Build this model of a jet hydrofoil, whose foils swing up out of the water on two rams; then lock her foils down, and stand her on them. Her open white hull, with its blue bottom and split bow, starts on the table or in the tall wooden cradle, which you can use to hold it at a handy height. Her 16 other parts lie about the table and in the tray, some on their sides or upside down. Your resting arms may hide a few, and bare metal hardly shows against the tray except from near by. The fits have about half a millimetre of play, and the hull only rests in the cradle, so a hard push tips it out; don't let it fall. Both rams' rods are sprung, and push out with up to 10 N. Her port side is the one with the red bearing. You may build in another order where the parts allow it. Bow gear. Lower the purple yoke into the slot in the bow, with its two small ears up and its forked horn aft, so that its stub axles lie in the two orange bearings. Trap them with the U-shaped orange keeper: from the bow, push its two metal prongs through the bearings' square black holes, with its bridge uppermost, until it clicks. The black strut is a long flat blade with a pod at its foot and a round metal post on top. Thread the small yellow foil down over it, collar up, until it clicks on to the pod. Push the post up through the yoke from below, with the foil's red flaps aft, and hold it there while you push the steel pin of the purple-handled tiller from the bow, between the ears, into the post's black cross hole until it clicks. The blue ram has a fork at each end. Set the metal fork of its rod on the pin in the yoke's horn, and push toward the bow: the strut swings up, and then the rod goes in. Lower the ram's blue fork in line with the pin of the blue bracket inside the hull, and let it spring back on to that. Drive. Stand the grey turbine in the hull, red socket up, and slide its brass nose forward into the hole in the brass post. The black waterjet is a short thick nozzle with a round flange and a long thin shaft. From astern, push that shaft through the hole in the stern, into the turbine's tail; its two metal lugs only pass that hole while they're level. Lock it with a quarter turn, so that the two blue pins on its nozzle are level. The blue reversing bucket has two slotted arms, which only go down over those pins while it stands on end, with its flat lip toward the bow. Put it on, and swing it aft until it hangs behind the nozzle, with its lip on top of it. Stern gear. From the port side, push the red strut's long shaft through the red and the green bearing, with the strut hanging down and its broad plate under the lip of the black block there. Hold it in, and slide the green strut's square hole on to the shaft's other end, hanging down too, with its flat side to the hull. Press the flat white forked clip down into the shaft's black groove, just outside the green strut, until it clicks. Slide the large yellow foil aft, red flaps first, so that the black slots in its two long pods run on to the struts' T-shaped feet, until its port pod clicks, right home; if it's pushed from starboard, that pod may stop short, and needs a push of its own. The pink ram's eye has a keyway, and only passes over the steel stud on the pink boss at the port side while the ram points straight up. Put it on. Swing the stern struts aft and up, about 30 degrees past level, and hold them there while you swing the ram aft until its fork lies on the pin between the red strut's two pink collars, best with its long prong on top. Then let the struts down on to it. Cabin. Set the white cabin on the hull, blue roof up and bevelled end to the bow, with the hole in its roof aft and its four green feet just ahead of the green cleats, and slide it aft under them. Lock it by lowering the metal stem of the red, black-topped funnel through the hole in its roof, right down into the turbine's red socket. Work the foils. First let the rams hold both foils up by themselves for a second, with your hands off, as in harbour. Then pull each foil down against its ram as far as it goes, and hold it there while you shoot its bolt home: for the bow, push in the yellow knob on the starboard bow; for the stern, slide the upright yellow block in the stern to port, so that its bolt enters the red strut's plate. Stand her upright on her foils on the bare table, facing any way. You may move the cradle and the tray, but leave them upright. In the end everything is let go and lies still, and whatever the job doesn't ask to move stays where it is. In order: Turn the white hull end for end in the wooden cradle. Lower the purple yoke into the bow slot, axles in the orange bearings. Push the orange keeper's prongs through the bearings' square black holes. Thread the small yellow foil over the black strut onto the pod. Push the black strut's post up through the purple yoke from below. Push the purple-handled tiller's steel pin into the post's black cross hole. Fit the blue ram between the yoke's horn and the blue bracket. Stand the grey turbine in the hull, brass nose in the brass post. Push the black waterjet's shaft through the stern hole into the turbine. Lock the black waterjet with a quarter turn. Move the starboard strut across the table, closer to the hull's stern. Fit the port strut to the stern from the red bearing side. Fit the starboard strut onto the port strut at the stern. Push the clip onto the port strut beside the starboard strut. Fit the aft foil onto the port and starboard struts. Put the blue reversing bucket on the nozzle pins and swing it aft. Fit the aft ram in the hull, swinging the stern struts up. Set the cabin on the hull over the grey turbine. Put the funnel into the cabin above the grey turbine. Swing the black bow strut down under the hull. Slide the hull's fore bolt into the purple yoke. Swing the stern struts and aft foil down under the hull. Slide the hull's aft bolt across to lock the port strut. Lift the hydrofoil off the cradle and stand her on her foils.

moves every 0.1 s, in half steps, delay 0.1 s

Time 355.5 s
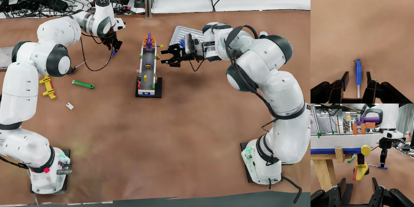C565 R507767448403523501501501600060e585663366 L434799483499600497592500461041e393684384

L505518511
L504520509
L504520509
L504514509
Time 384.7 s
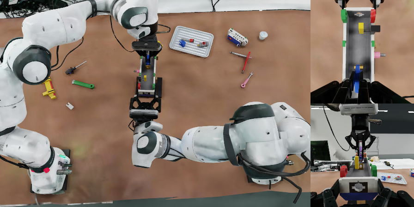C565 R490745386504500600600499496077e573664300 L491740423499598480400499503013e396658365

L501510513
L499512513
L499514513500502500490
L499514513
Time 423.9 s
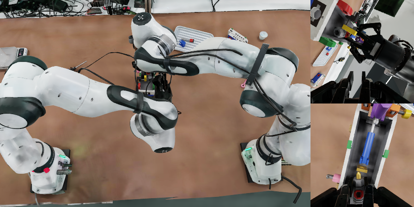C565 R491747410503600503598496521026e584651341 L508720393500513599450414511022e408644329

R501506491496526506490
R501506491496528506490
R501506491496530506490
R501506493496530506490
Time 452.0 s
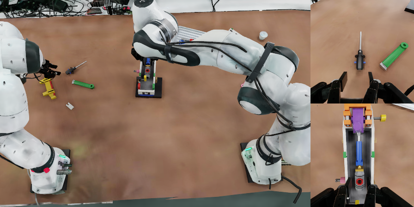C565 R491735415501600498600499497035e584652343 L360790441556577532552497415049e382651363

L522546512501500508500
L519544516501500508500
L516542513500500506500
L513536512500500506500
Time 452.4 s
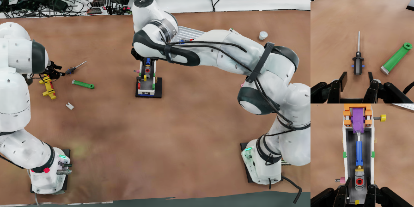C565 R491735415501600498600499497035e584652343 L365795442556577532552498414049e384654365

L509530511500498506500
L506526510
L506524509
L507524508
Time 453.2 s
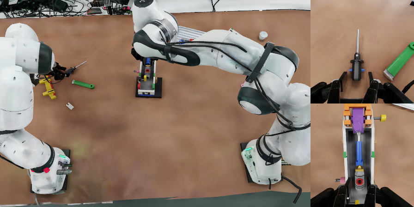C565 R491735415501600498600499497035e584652343 L368801444555577532552498414049e387658369

L497508503
L497508503
L498506501
L498504501
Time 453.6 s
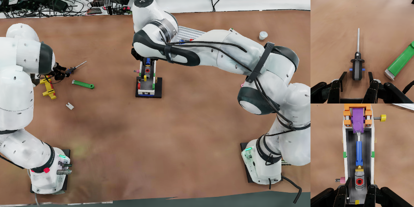C565 R491735415501600498600499497035e584652343 L368802444555577532552499414049e387659369

L498504501
L498504501
hold
hold
hold
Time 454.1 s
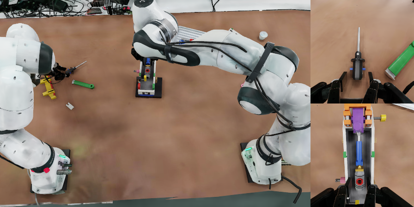C565 R491735415501600498600499497035e584652343 L368802444554578532552499415049e387659369

hold
hold
L500498500500500500460
L500498500500500500460
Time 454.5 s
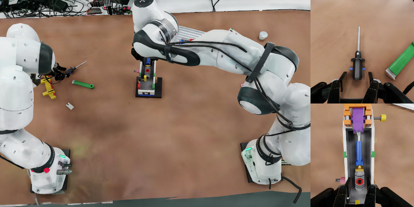C565 R491735415501600498600499497035e584652343 L368802445553578532552500415049e387659369

L502498499500500500460
L502498499500500500467
L502498499500500500478
L502498499500500500478
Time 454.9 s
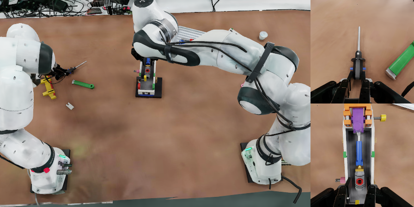C565 R491735415501600498600499497035e584652343 L367802445553578532552500415021e387659369

L502498499500500500478
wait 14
L502490499
L501484497
L501468497
L500454496
L501436491
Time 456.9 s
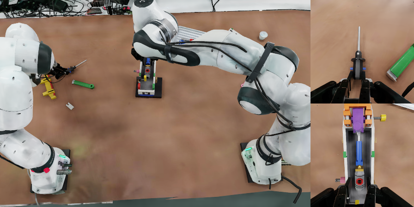C565 R491735415501600498600499497035e584652343 L368801446553578534552501415021e386657368

L499424487
L500416485495500498490
L501414482494500496490
L503436481494500496490
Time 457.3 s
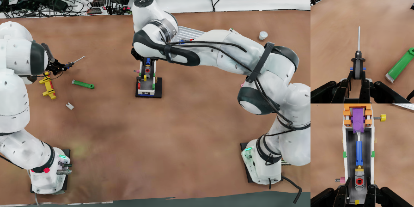C565 R491735415501600498600499497035e584652343 L367791447553578534551502414021e384652362

L501462482495498498490
L501486482493498499490
L501500482492500501490
L500504485492500501490
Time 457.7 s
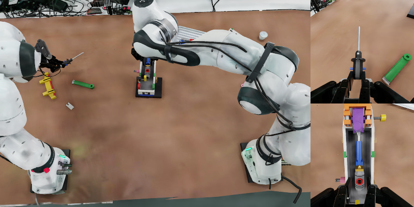C565 R491735415501600498600499497035e584652343 L368784446554577535552502415021e381647357

L497502488492500501490
L495502489492500501490
L495502489494500500490
L495500489494500500490
L495500489494500500490
L496500491494500500490
L496500491494500500490
L496500491494500500490
L496500491494500500490
L496500491494500500490
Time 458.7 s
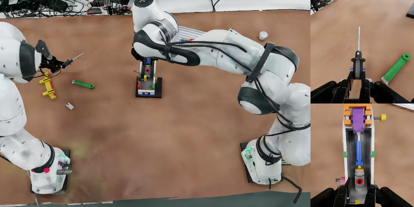C565 R491735415501600498600499497035e584652343 L368785446554577534552502414021e381647357

L496500491494500500490
L498500494
hold
hold
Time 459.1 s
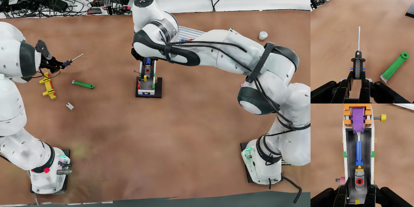C565 R491735415501600498600499497035e584652343 L367785445554578532552500414021e382647357

hold
R496496469494506502500
R490490439488510503500
R490486422484514504500
R489480405482518503500
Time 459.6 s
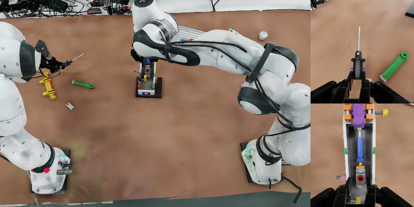C565 R489735411500600494600500496035e584652343 L367785445553578532552500414021e382647357

R492474395480520504500
R495472398482520503500
R500472394483522505500
R503474391480524504500
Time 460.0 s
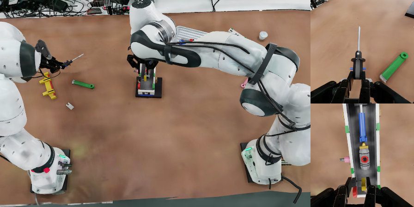C565 R485733399498599485599501489035e585651341 L368785445554578532552499414021e382647357

R508478393480522504500
R509480390480522504500
R510480388480522504500
R511482394480522504500
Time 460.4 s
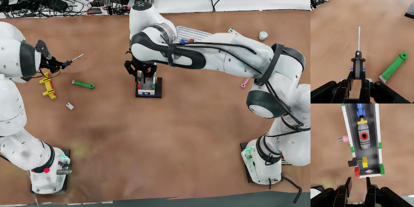C565 R483730386494597476598502481035e587648339 L368785444554578532552499414021e382647357

R510482397480522504500
R510484407482522503500
R510486418486520503500
R510490429488518503500
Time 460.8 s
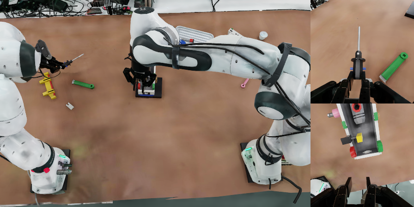C565 R482727373490594467597501474035e591646337 L368785444554578532552499414021e382647357

R510494446493516503500
R511494452494514502500
R511496459494514502500
R511496459494514502500
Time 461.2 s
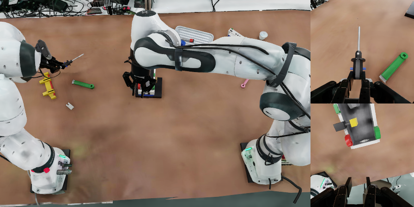C565 R481726367488592463596500471035e593644336 L368785444554578532552499414021e382647357

R510496461496514502500
R511496463496514502500
R510494461496512502500
R511494463496512502500
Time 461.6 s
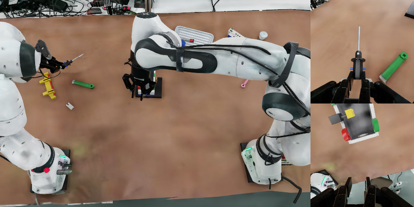C565 R481726364487591461595500469035e594643335 L368785444554578532552499414021e382647357

R512496467496512502500
R513498473498512501500
R513500479498510501500
R514500481500510500500
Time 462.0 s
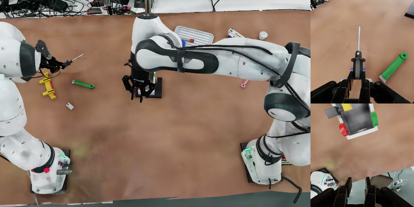C565 R480725362486590460595500468035e595643335 L368785444554578532552499414021e382647357

R512500482500510500500
R513500484500510500500
R513500484501508502500
R513500484501508502500
R512500482501508502500
R514498481500508500500
R514498481500508500500
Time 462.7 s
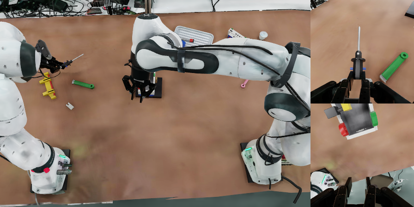C565 R480725362486590460594500467035e595643335 L368785445554578532552499414021e382647357

R514498481500508500500
R514498481500508500500
R515498483500508500500
R515500483500508500500
R515504490
R515510494
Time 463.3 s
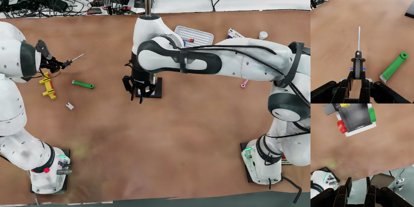C565 R480724360484590460594501465035e597642334 L368785445554578532552499414021e382647357

R512514497
R510514498
R510514498
R510512498
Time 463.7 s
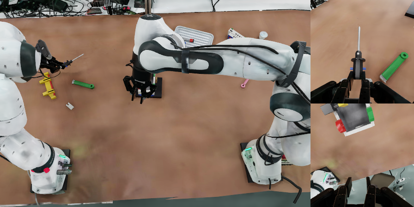C565 R481724360484590460593501464035e598641334 L368785445554578532552499414021e382647357

R510512498
R510512498
R510512498
R507510497
R506506498
R504502500
hold
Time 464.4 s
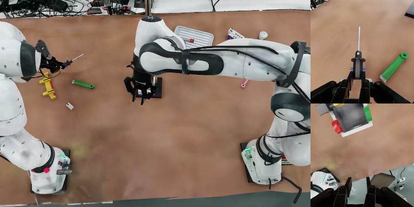C565 R482725359484590460593500463035e598641334 L368785445554578532552499414021e382647357

R503500503
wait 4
L482456499503494507490
L464414495508490514490
L450370494511486521490
L455340490516484519490
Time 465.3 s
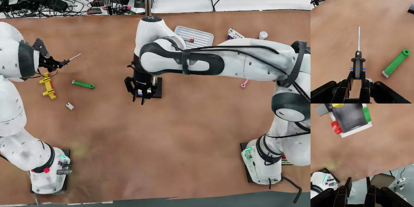C565 R482725359484590460593500463035e599641334 L362781445548582532553502415021e379645353

L466328481519484514490
L474330474521486509490
L478332472525486507490
L476330479527488508490
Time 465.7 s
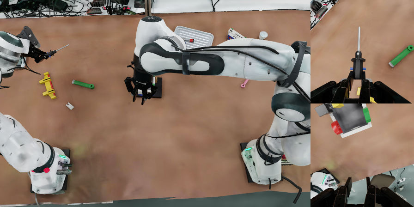C565 R482725359484590460593500463035e599641334 L351760445532587537558513420021e363635331

L472330483527488513490
L464332486525488518490
L464338485522486521490
L469342482521486524490
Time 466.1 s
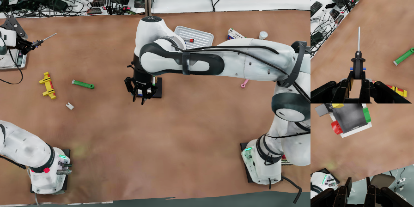C565 R482725359484590460593500463035e599641334 L343736443522585547562525426021e352635307

L504356457519486527490
L536366436520486528490
L567398421519488525490
L581428413517490521490
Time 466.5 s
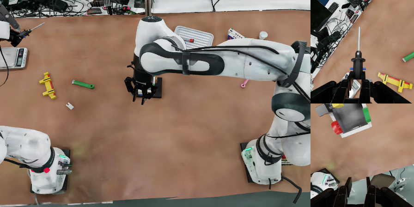C565 R482725359484590460593500463035e599641334 L341716440506583555564539434021e359636291

L583452412516492517490
L563470431512496513490
L560474435510496513490
L562472434510494515490
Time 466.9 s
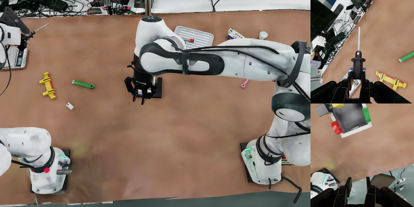C565 R482725359484590460593500463035e599641334 L352710430497581559563547439021e368641275

L569468431511492517490
L556470442512494514490
L554468437513494516490
L555468434513494516490
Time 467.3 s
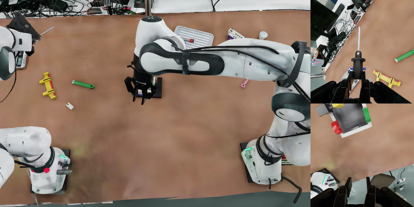C565 R482725359484590460593500463035e599641334 L361707423490579561562552442021e373648265

L564468429512492519490
L549470441513494516490
L550470438513494516490
L552470436513492516490
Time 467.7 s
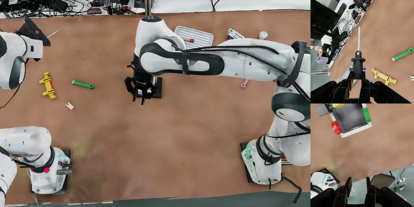C565 R482725359484590460593500463035e599641334 L369704415483576562561558446021e378656255

L563468431514492518490
L555472443512496514490
L556472442514496514490
L559472439514496514490
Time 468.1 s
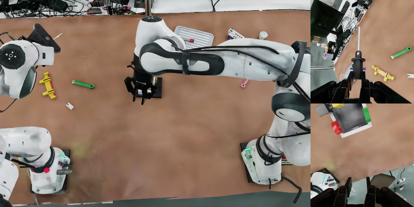C565 R482725359484590460593500463035e599641334 L377701407474573563558564450021e380666247

L568472433515494516490
L558476446512496513490
L562474445513496512490
L565476443512496513490
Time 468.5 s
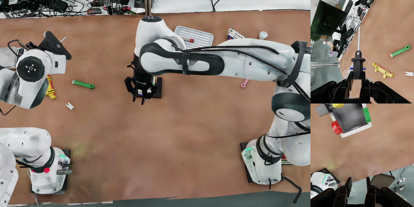C565 R482725359484590460593500463035e599641334 L385699399467568565555570455021e379674241

L576478437512496514490
L566482449511498511490
L570490450511498511490
L572500449510496509490
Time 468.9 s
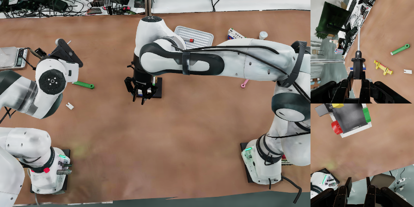C565 R482725359484590460593500463035e599641334 L393697392459563566551576460021e378680238

L581508443511494511490e492532486
L568506455510498509490e491524489
L571514456510498509490
L571524458508498510490
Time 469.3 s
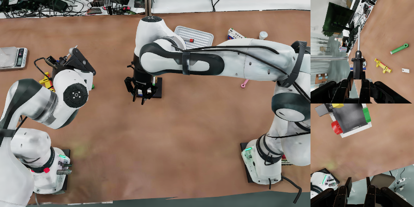C565 R482725359484590460593500463035e599641334 L402698385452557567548581465021e378683237

L581534454508496510490
L567530464506498509490
L570532465506498509490
L574536463504496509490
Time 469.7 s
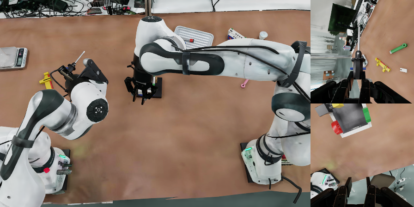C565 R482725359484590460593500463035e599641334 L411702379447551568543585470021e379686236

L581544460504494509490
L569536472503496507490
L571538473503494507490
L572540471501494508490e548494513
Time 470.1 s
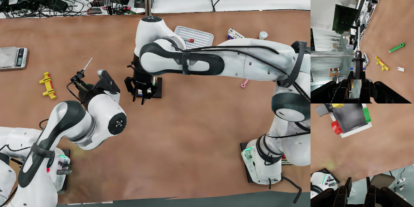C565 R482725359484590460593500463035e599641334 L420706373442544568538589475021e383687236

L583548464502492510490e555494514
L569540472500494506490
L572542471500494506490
L573544468501494508490
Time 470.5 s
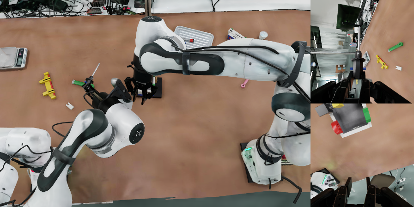C565 R482725359484590460593500463035e599641334 L429711368436538567534592480021e389688237

L580550463502494510490
L568544470500496506490
L570544469501494508490
L570544469501492508490
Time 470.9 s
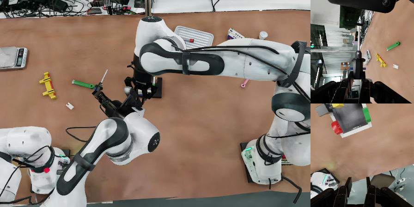C565 R482725359484590460593500463035e599641334 L439716363432533566529594483021e396690239

L578548464502492510490
L564542472501494508490
L568544470503494507490
L569544468504494509490
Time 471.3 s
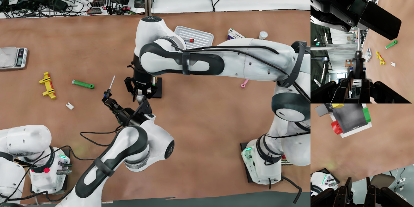C565 R482725359484590460593500463035e599641334 L448721358428527564524596486021e404692242

L576550463505492511490
L564542472504494509490
L567544473506494510490
L569546474507494512490
